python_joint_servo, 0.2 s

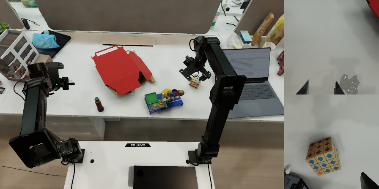R joints 2 115 107 -74 3 -124, 416 -302 129, 10 -6 -99, 81 58 5, 85. L joints 22 68 56 -39 15 17, 319 387 173, 64 -1 -77, -1 -100 1, 30. Camera -177 4 869, 53 -1 -85, 0 -100 2
right.servo_j([0.038, 2.004, 1.863, -1.299, 0.058, -2.158])
right.gripper.move(0.085)
left.servo_j([0.385, 1.184, 0.982, -0.683, 0.254, 0.297])
left.gripper.move(0.030)

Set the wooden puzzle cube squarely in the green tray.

right.servo_j([-0.010, 2.010, 1.776, -1.161, 0.095, -2.503])
right.gripper.move(0.086)
